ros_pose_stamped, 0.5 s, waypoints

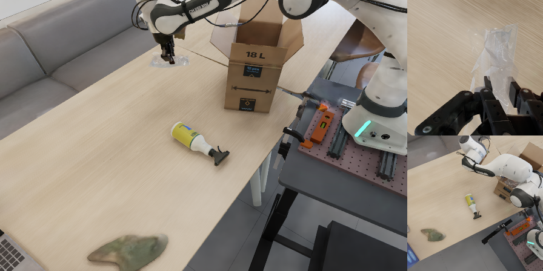R 766 54 211, -6 -27 -96, -42 88 -22, 22. Camera 161 834 848, 33 -57 -75, -86 -51 1
pose: {position: {x: 0.7664, y: 0.0544, z: 0.2114}, orientation: {x: 0.209, y: -0.968, z: 0.127, w: 0.058}}
gripper: {position: 0.0220}

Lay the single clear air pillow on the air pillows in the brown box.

pose: {position: {x: 0.7443, y: 0.0047, z: 0.3626}, orientation: {x: 0.317, y: -0.941, z: 0.087, w: 0.083}}
gripper: {position: 0.0000}
